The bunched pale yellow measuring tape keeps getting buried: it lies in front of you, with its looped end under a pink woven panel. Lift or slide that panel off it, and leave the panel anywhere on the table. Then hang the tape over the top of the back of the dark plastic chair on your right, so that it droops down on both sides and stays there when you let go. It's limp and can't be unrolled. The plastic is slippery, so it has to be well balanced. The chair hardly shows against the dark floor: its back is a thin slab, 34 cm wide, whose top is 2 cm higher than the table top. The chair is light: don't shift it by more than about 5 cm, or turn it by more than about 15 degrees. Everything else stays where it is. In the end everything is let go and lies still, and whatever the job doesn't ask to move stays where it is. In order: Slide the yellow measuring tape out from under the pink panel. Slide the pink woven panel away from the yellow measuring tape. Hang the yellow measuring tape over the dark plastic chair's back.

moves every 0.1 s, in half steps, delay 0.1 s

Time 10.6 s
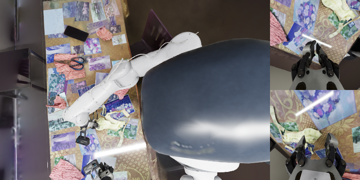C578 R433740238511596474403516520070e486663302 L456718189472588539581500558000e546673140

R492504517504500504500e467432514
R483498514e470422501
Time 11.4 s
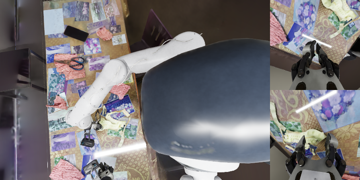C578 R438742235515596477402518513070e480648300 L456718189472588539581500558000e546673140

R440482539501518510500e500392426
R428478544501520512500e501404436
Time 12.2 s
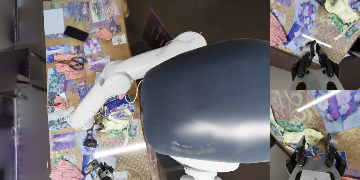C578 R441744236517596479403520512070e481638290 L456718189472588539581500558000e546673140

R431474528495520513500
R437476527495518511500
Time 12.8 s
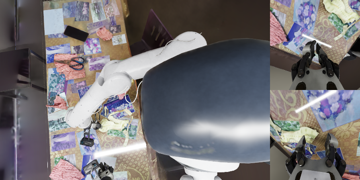C578 R436742237513597478403516515070e480636290 L456718189472588539581500558000e546673140

R474492519500508504500
R485496510
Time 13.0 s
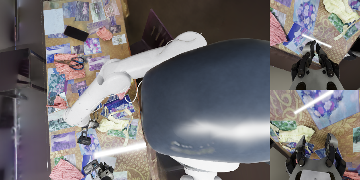C578 R433741239511597477403515518070e480635291 L456718189472588539581500558000e546673140

R490498505
R496500502
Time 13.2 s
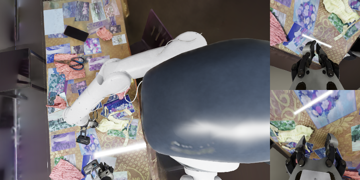C578 R432741239510597477403514519070e480634291 L456718189472588539581500558000e546673140

R498500502
hold
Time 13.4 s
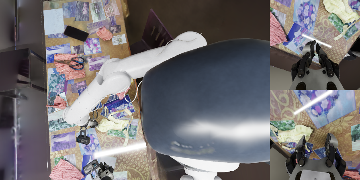C578 R432741240509597477403514519070e480634291 L456718189472588539581500558000e546673140

hold
hold
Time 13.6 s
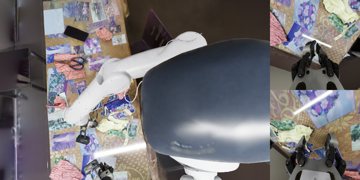C578 R432741240509597477403514520070e480634291 L456718189472588539581500558000e546673140

hold
R504502498500498500500
R508504495
R512504495502496500500
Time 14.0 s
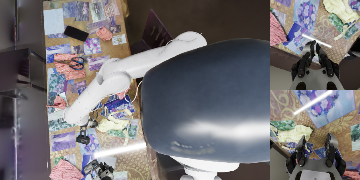C578 R432741240509597477403514519070e480634291 L456718189472588539581500558000e546673140

R512504495502494500500
R512504495502494500500e497506508
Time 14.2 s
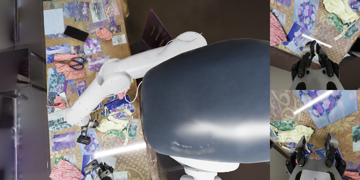C578 R433741239510597477403514518070e480634291 L456718189472588539581500558000e546673140

R514506497e497506512
R517506490498498498500
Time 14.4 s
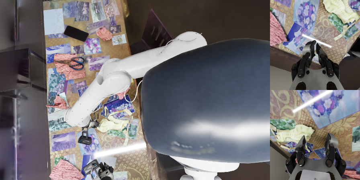C578 R434742239509597479402513516070e480634291 L456718189472588539581500558000e546673140

R515506492500496498500
R511504493500496500500
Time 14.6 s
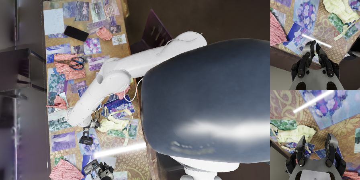C578 R435742239510597479402514515070e480634292 L456718189472588539581500558000e546673140

R511504493500494500500
R513504495
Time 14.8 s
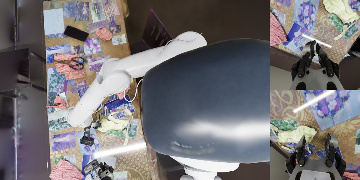C578 R436743238510597479402514514070e480634291 L456718189472588539581500558000e546673140

R512504495502496500500e497510510
R512508497502494500500e499514510
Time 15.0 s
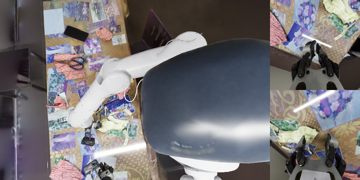C578 R437743238510597480402513512070e480635292 L456718189472588539581500558000e546673140

R513510489
R510508495
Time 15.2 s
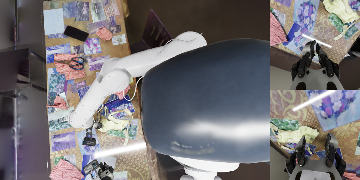C578 R438744238511597480401513511070e480636292 L456718189472588539581500558000e546673140

R506508495
R504512496
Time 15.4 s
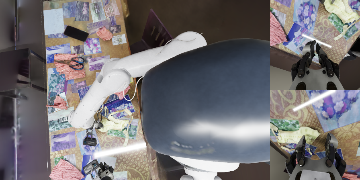C578 R439745237511597480402513511070e480636292 L456718189472588539581500558000e546673140

R504514498
R504516500
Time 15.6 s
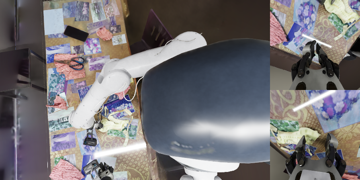C578 R439746237511597480402513511070e480637292 L456718189472588539581500558000e546673140

R502510500e501520508
R502510498e501522508
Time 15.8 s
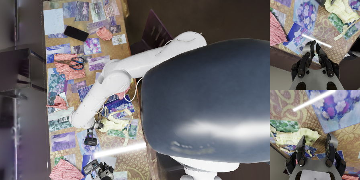C578 R439747237511597480401513510070e480639292 L456718189472588539581500558000e546673140

R504514498
R504512500
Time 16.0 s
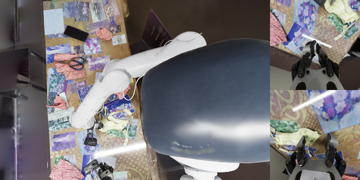C578 R438747237511597480401513511071e480640293 L456718189472588539581500558000e546673140

R500500500
R500500500500500500500
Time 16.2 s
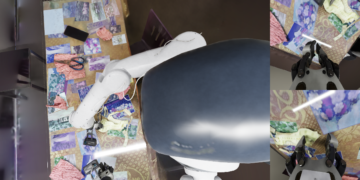C578 R438747237511597479401513511071e480641293 L456718189472588539581500558000e546673140

hold
hold
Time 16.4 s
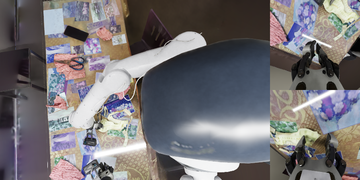C578 R438747237510597479401513511071e480641293 L456718189472588539581500558000e546673140

hold
hold
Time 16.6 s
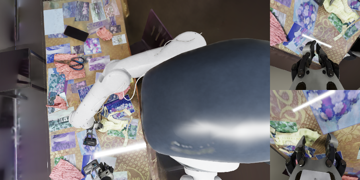C578 R438747237510597479401513511071e480641293 L456718189472588539581500558000e546673140

R502502500500500500460
R502502500500500500460
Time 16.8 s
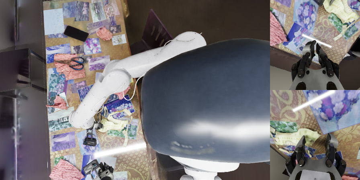C578 R438747237510597479401513511065e480641293 L456718189472588539581500558000e546673140

R500502502500500500460
R502506504502500500460
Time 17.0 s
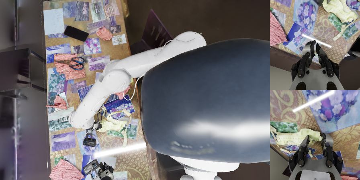C578 R437747236510597478401513511038e480640293 L456718189472588539581500558000e546673140

R506506503502498498468
R510508503502498498483
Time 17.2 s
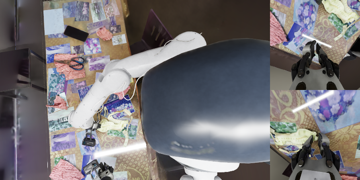C578 R436746236510597478401512511014e480640293 L456718190472588539581500558000e546673140

R508508503502500498491
R508508503502500498491
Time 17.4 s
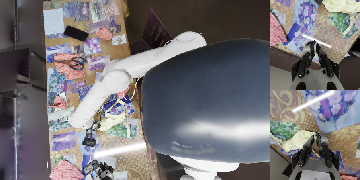C578 R437746236510597478401512511010e480641293 L456718190472588539581500558000e546673140

R508508503502498500492
R508502503
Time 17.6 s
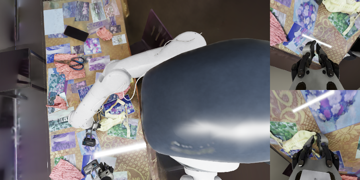C578 R437746236510597479401512511010e480641293 L456718190472588539581500558000e546673140

R508498503
R506498503
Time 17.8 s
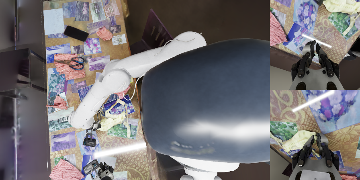C578 R437746236510597479401512511010e480640293 L456718190472588539581500558000e546673140

hold
hold
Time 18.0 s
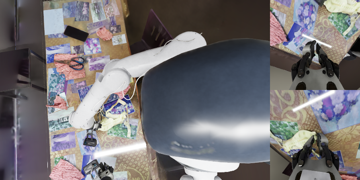C578 R438746236510597479401513510010e480640293 L456718190472588539581500558000e546673140

R498502502
hold
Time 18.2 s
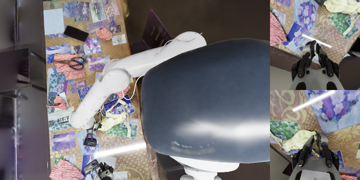C578 R438746236510597479401513510010e480640293 L456718190472588539581500558000e546673140

hold
hold
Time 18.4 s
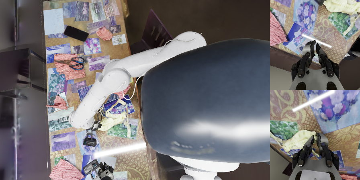C578 R438746237510597479401512511010e480640293 L456718190472588539581500558000e546673140

R502502500
R500500500
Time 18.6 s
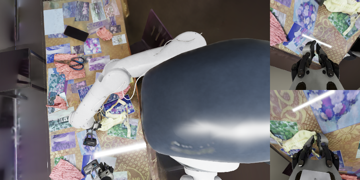C578 R438746237510597479401512511010e480640293 L456718190472588539581500558000e546673140

hold
hold
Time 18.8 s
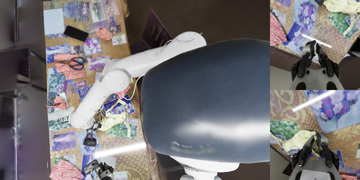C578 R438746237510597479401513511010e480640293 L456718190472588539581500558000e546673140

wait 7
R504484500
R510468501500500496492
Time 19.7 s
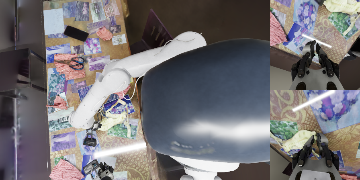C578 R438746237510597480401513510010e480639293 L456718190472588539581500558000e546673140

R508454501
R504452500500500496492
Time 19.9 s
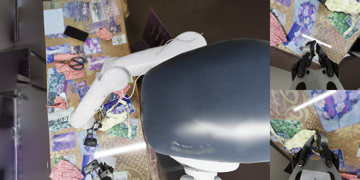C578 R440743237512597480402514510010e479636294 L456718190472588539581500558000e546673140

R504450500500500496492
R504446498498500496492
